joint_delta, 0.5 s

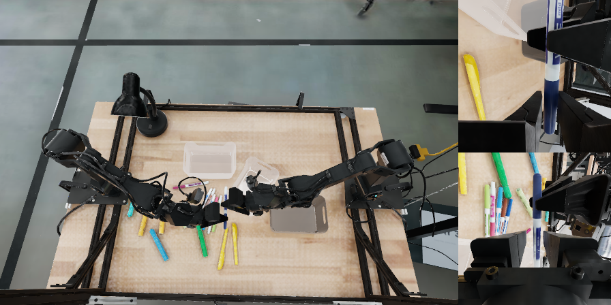R joints 14 101 62 8 13 97, -91 34 149, 2 85 -52, -1 52 85, 21. L joints -26 88 49 7 -24 -104, -135 44 153, 1 -86 -51, -2 -51 86, 10. Camera -321 27 1023, 43 0 -90, 2 -100 1

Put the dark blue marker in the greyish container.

R498503506495497499479 L500500500504499500490
